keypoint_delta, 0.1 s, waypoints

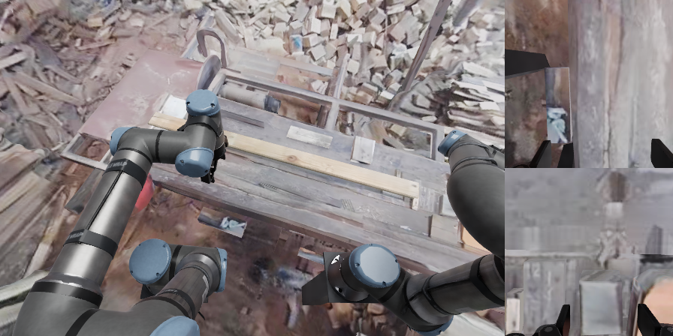R 750 891 411, 0 100 0, 95 0 -32, 63. L -101 786 441, 2 100 0, 34 -1 94, 88. Camera 991, 2 87 50, 100 -2 0

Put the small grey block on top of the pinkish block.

R502537508495500502503500497 L500501499499499501498499501
